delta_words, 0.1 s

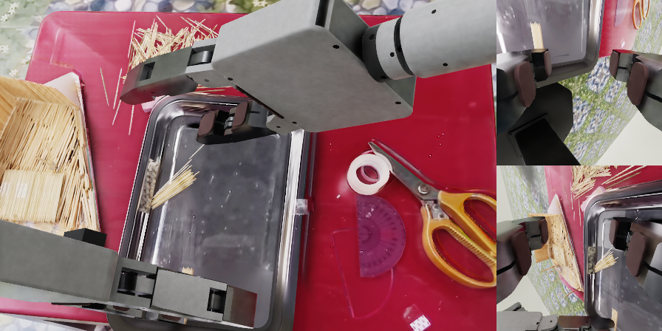R -132 546 284, -75 64 17, 62 77 -15, 101. L -87 561 52, 64 76 -9, 75 -65 -11, 102. Camera 611, -7 93 36, 100 7 0

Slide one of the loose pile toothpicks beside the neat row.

R down 4 tipaway 0 L right 0 open 1
